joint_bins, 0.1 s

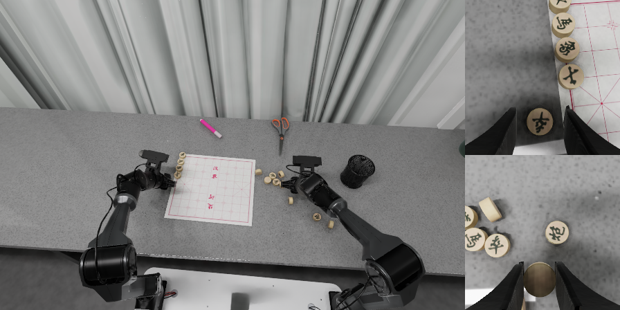R joints 31 89 -65 -19 47 39, 347 -165 63, 47 0 -88, -1 -100 0, 25. L joints 10 81 -52 -21 36 32, 349 319 51, 52 -9 -85, -18 -98 0, 36. Camera -116 43 905, 56 3 -82, 6 -100 0

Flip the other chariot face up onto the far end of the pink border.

129 129 130 128 116 130 45 127 129 127 120 133 121 105
